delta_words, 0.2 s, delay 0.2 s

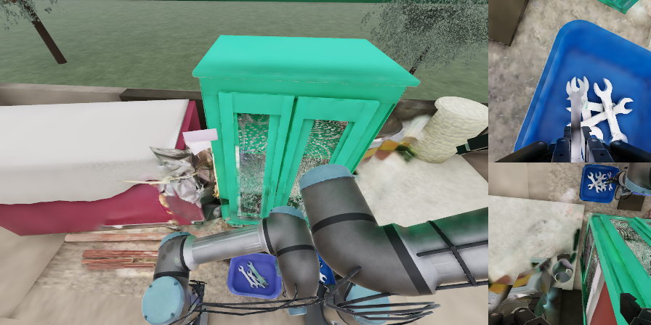R 592 331 351, 1 87 49, -100 2 -1, 88. L 353 1218 290, 20 97 11, 95 -22 24, 15. Camera 1327, 0 73 68, 100 0 0

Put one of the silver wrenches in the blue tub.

R open 1 L right 32 down 64 away 2 tipaway 0 close 12
